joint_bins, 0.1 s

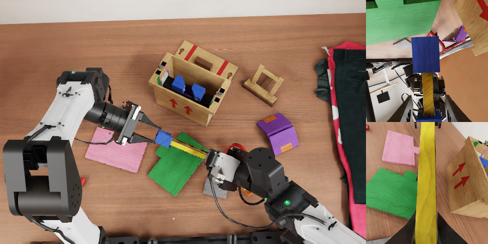R joints 35 54 15 7 -14 -31, 218 -42 130, 54 68 -49, 84 -43 34, 12. L joints -3 107 75 -77 57 -44, 275 95 161, -22 -83 -51, 83 -43 34, 34. Camera 24 31 896, 36 -1 -93, -4 -100 0

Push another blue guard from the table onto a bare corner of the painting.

128 128 128 128 128 128 0 126 128 127 131 128 125 94
